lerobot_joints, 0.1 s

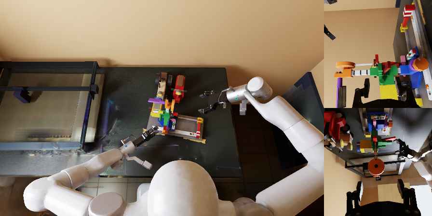R joints 115 57 -112 -90 -114 -27 -59, 462 -132 324, 11 69 -72, -99 16 0, 67. L joints -42 61 95 -98 38 -3 41, 399 88 128, 59 -81 0, 0 -1 -100, 51. Camera 36 52 1191, 42 0 -91, 0 -100 0
{"right_j1.pos": 114.6, "right_j2.pos": 57.2, "right_j3.pos": -111.9, "right_j4.pos": -90.4, "right_j5.pos": -114.3, "right_j6.pos": -26.8, "right_j7.pos": -58.8, "right_grip.pos": 96, "left_j1.pos": -42.0, "left_j2.pos": 60.7, "left_j3.pos": 94.6, "left_j4.pos": -97.9, "left_j5.pos": 38.3, "left_j6.pos": -3.4, "left_j7.pos": 40.9, "left_grip.pos": 73}

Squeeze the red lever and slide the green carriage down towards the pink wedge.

{"right_j1.pos": 114.6, "right_j2.pos": 57.2, "right_j3.pos": -111.9, "right_j4.pos": -90.4, "right_j5.pos": -114.3, "right_j6.pos": -26.8, "right_j7.pos": -58.8, "right_grip.pos": 95, "left_j1.pos": -41.9, "left_j2.pos": 61.1, "left_j3.pos": 94.8, "left_j4.pos": -98.2, "left_j5.pos": 38.3, "left_j6.pos": -3.7, "left_j7.pos": 40.9, "left_grip.pos": 75}
